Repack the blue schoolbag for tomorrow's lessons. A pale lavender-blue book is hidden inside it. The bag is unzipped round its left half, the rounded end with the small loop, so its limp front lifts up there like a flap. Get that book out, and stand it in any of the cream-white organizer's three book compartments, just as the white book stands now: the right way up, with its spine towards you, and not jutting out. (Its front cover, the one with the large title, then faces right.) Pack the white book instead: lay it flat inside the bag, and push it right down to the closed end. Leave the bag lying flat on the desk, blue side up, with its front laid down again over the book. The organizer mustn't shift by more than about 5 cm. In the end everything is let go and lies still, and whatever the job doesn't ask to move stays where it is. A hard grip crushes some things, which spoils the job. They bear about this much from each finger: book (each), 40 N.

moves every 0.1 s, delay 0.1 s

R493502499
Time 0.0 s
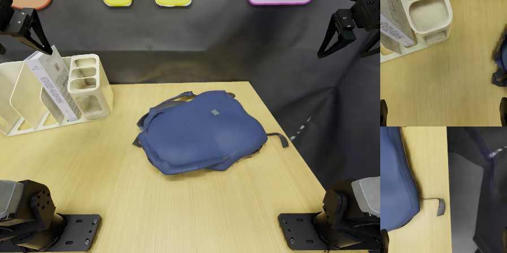C544 R587531344498588547600501504098 L408531342497588548600502502098

R486504498501499500500
R469507494503498499500
R456507492505499498500
R444510488506500498500
R441513489507502498500
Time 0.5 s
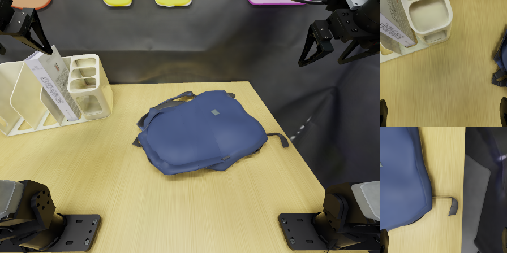C544 R573536342494588547599500514098 L408531342497588548600502502098

R441515489506505498500
R442515490506507498500
R443515492508508499500
R442515495509508499500
R442517496508508498500
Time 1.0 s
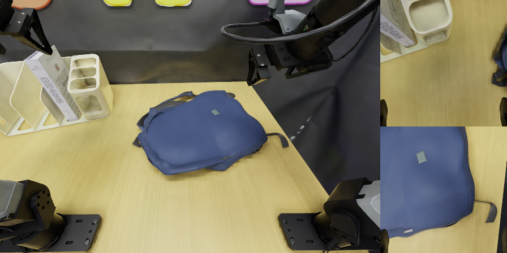C544 R543543335491585552597496525098 L408531342497588548600502502098

R440516496508507499500
R439515496509506499500
R437513496510505500500
R433509497511504502500
R430503498512503504500
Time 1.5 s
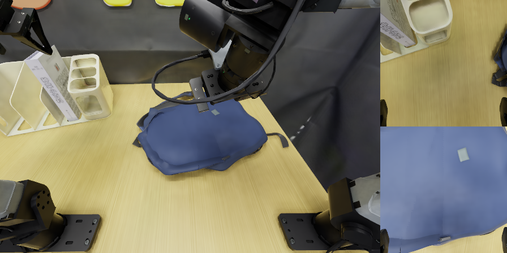C544 R515555329495583555595487529098 L408531342497588548600502502098

R430501498512502504500
R431501498511502504500
R441500499510502504500
R449498500509502504500
R463494502508502505500
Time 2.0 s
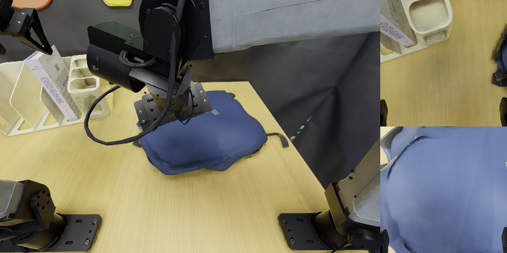C544 R488562325494579561593483532098 L408531342497588548600502502098

R472492503507502505500
R483490504506502504500
R488489505506502504500
R491489504505502504500
R491490504505502504500
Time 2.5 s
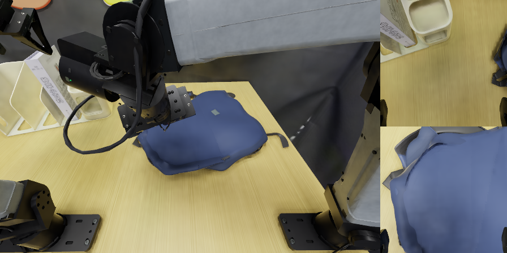C544 R482563325493577563593482532098 L408531342497588548600502502098

R491490504505502504500
R491490504504502504500
R494492503503502503500
R496495502502502502500
R498498501
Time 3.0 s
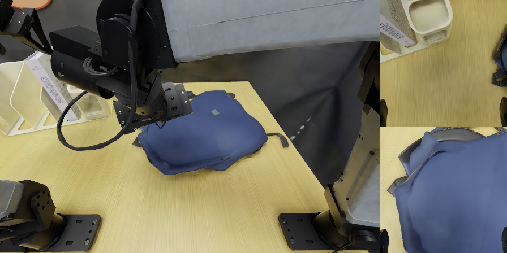C544 R480561326492575566594484530098 L408531342497588548600502502098

hold
hold
hold
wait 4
R494514498500499498500
R487527496500499496500
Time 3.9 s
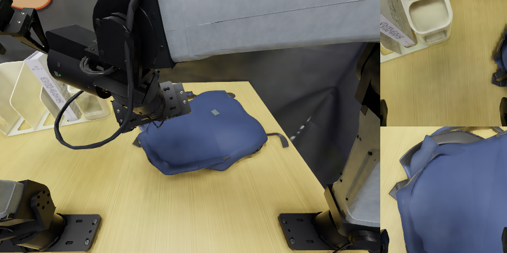C544 R479561326492574567595485529098 L408531342497588548600502502098

R483536495500500494500
R483539495500500494500
R482536497501501495500
R483530498501501497500
R487532500502501495500
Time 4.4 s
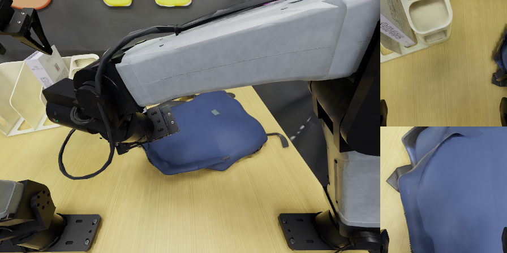C544 R473576324499575566592475530098 L408531342497588548600502502098

R490536501503501493500
R494525502503501495500
R499525503503500493500
R502523505504500492500
R508521508504501489500
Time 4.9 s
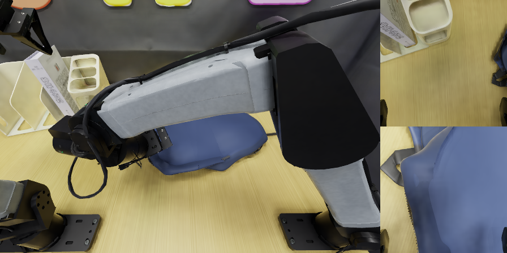C544 R470589324507574567589466529098 L408531342497588548600502502098

R516519509504501486500
R521511510504501486500
R523505512504501486500
R519495510503501491500
R514489508502501495500
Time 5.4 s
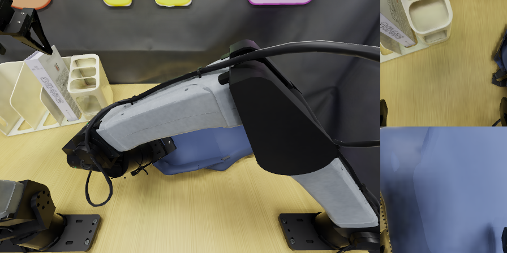C544 R476595325519569570582450527098 L408531342497588548600502502098

R513483508
R513477508501501500500
R508476507501501502475
R506476506500501503475
R504479506500501502464
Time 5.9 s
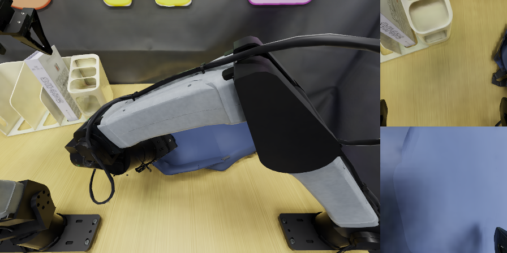C544 R478593326522568570580447527080 L408531342497588548600502502098

R502481506500501502475
R500481506500502503464
R499482506500502503475
R499484506500502503464
R499488506500503503475
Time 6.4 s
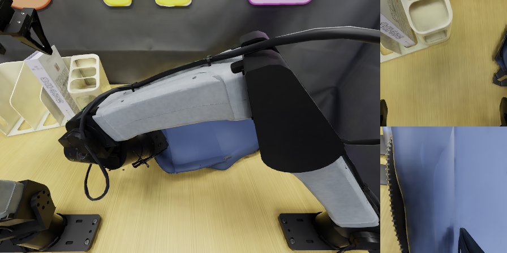C544 R478588326522568570580447526016 L408531342497588548600502502098

R500492505500503503493
R499496503
R502500503
R502500503
R502500503
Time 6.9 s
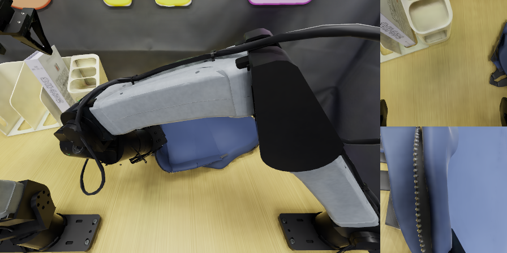C544 R477586327521568570582449524005 L408531342497588548600502502098

R503500503
R502500502
R503500502
R502500502
R502500502
R502500502
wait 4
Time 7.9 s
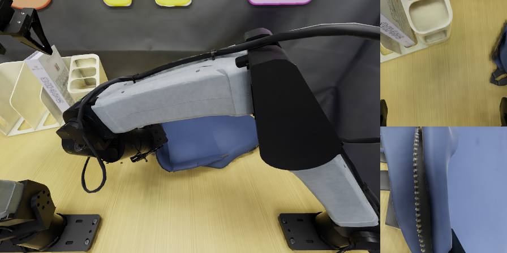C544 R477586328522568570583449524005 L408531342497588548600502502098

hold
R503494500499499501496
R506489500498499503496
R514474502498499507496
R521460503497498510496
R528448506497498513496 L505503500501499498500
R531443507497498515496 L510506499502498496500
R537447508497497515496 L523514497504496490500
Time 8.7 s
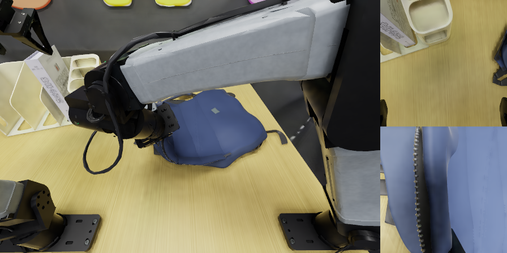C544 R484574329512574567589463526005 L409531342497588547600502503098

R540453509497497514496 L535518495507494484500
R544459510496496513496 L546522493509492478495
R544462510496496514496 L552525492510490474495
R544464510496496514496 L555528491509488471495
R543465509495495514496 L555530490508487470500
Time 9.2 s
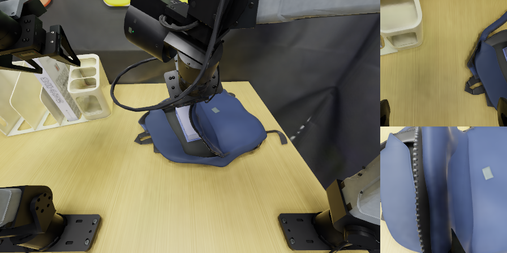C544 R502553335492577563596488526005 L424541342511580559598482507093

R541466508495494515496 L553531489506486470500
R539467507495493516496 L551532489505486470500
R535468506495493515496 L547533491504484470494
R531468505496492514496 L543534492504483471494
R526466504496492512496 L540535493503482472495
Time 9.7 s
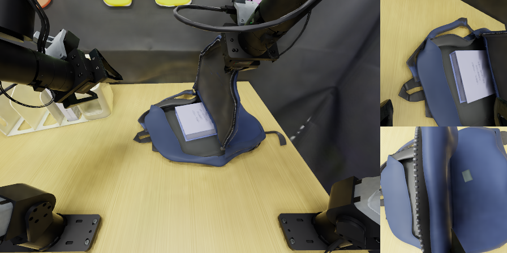C544 R524538341476577559596512524005 L450552339534561571583445507087

R520461503497492513496 L537535494503481473500
R513461501498491512496 L531533496502480476500
R511462500499491512496 L526532498502480478500
R507465500500491510496 L520530500502481481500
R503467502501492509496 L516530500502482483500
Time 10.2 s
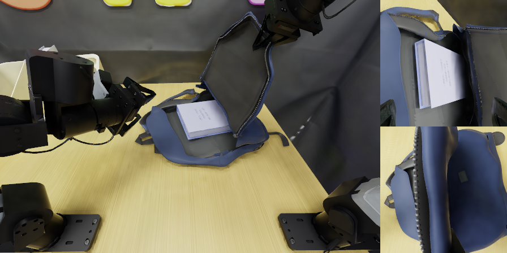C544 R537526344466577553594526523005 L472564336545540580557419509084

R498473503502493507496 L514527500503484486494
R496478502503494506496 L513525500503485487494
R494482501503495505496 L511524499502487490500
R494484500504496504496 L509523499502488491500
R493485500504496503496 L505519500502490493500
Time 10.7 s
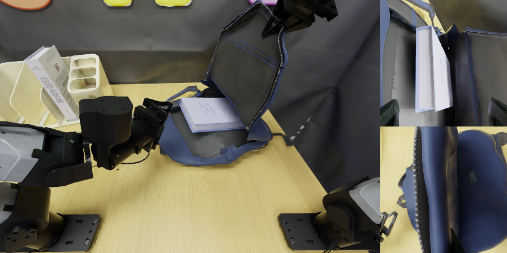C544 R540522345460577550592531524005 L484571336542525587536407509078

R494486500504497503496 L501517500501492496500
R494486500504497503496 L496511500500493499500
R494486500504497502496 L495507499500495500500
R495488501504497502496 L495503499501497500500
R496490501504498501496 L495503499
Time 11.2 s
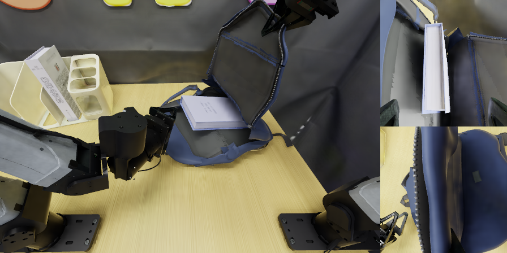C544 R539520345459576550591533525005 L486575336538521590529405510078

R496492501504498501496 L495504499
R497493501503499501496 L496505499
R499495501503499501496 L497503499
R499495501 L498502499
R499497500
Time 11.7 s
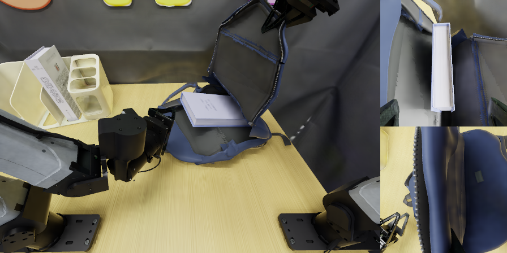C544 R539519345458575551591533527005 L485576336536521591529405510078

R500498499
hold
R500498499
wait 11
L500499502501502505500
L500499503502504509500
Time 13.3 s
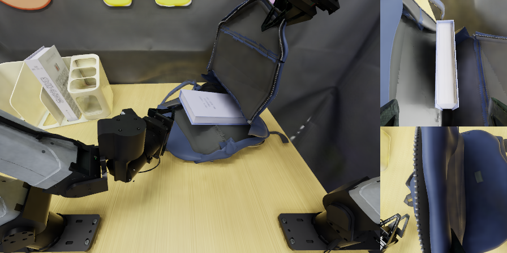C544 R539518345457574552590533528005 L485576335536521591530405510078

L499498508505511521500
L499495512509517530500
L500491515513524539500
L504492514516529545500
L508489514519534545500
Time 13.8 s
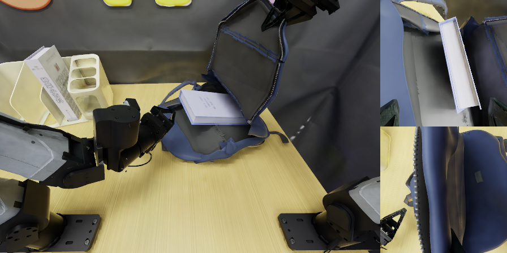C544 R539518345457574552590533528005 L481579339540529587562421498078

L512484515521537544500
L514481516524539542500
L515479515526541540500
L515480515528542538500
L514481515530543536500
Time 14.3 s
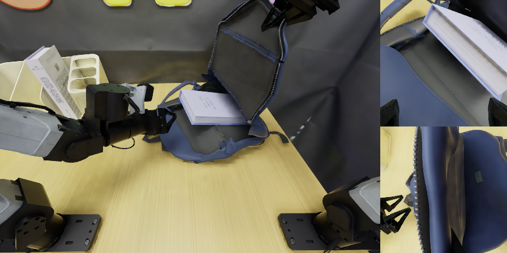C544 R539518345457574552590533528005 L480579347553540575585471456078

L514485516532543534500
L513488515533544532500
L513489515535544530500
L513488516537544527500
L513488516539544523500
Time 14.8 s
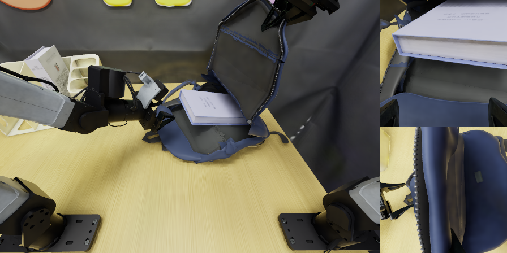C544 R539518345457574552590533528005 L482578354568544559554525420078

L512489517541544521500
L511490517543543518500
L511490517546543515500
L511490517548542511500
L510491517549541509500
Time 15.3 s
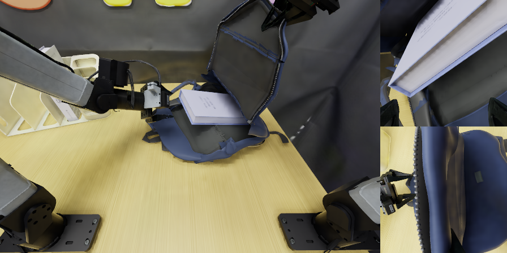C544 R539518345457574552590533528005 L485580362582541541500571429078

L509490514545535505500
L507489512541530502500
L505489508531523500500
L503488507524518499500
L501487506515511498500
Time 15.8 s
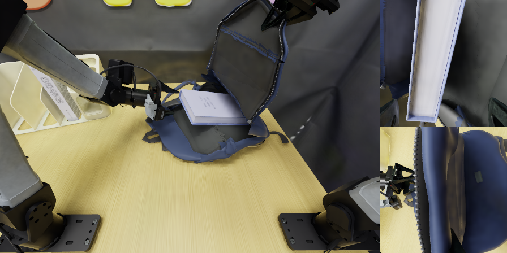C544 R539518345457574552590533528005 L488581367591532526474593475078

L500489504508507498500
L499491503503504498500
L498492504501503497500
L498492505500502497500
L498492505500501497500
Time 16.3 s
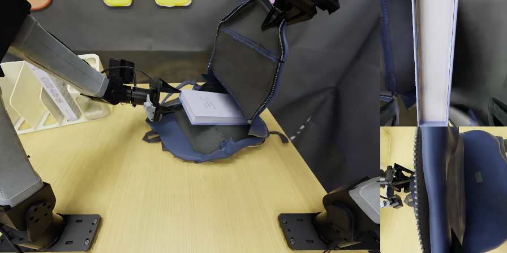C544 R539518345457574552590533528005 L489580367593530522473595486078

L499493504
L499496502
L500498502
hold
hold
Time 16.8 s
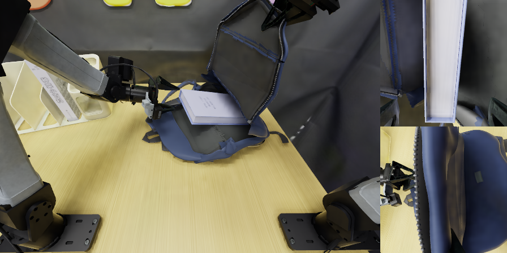C544 R539518345457574552590533528005 L489578368594528521475596487078

hold
hold
hold
L511503505499503500500
L523506509499507500500
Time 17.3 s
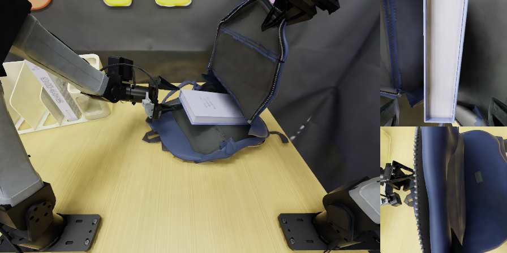C544 R539518345457574552590533528005 L489578369594527521475596486078

L530509510498509500500
L531510504498509500500
L528507501498509500500
L518504498499506500500
L516503498500506500500
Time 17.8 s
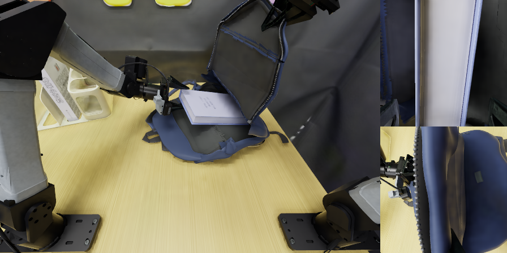C544 R539518345457574552590533528005 L497581374595528513474595485078

L515504497500505500500
L516505497500505500500
L515505496499505500500
L514504497499505500500
L513504497499505500500
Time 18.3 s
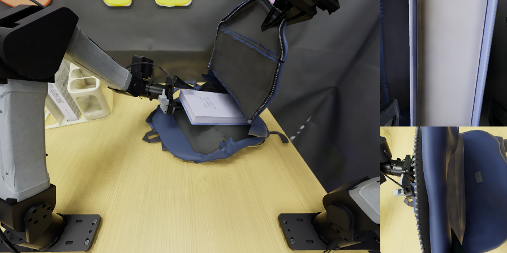C544 R539518345457574552590533528005 L501582376596527510475596485078

L514504496500505500500
L512505495500505500500
L510504494500504501500
L507503494500503501500
L506502494
